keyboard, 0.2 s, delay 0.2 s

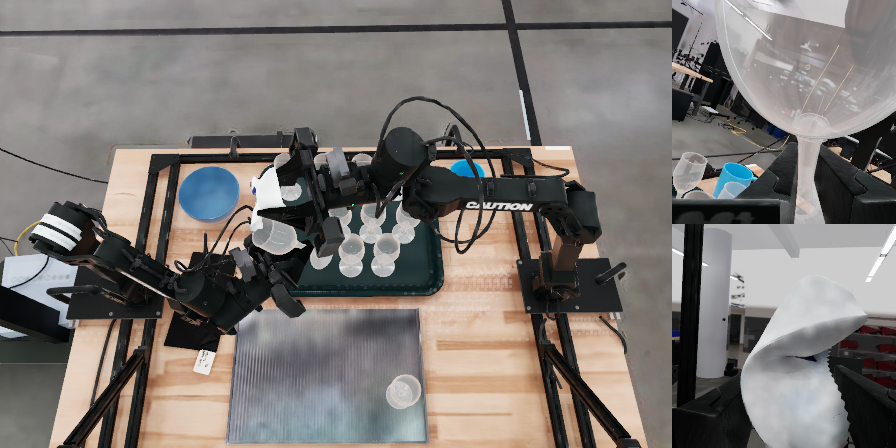R -106 542 290, -93 -26 -27, -26 -7 96, 39. L -61 736 297, 78 -24 58, 46 -41 -79, 8. Camera 1047, -1 91 42, 100 1 0

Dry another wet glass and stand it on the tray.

R> a1 f9 x4 L> x8
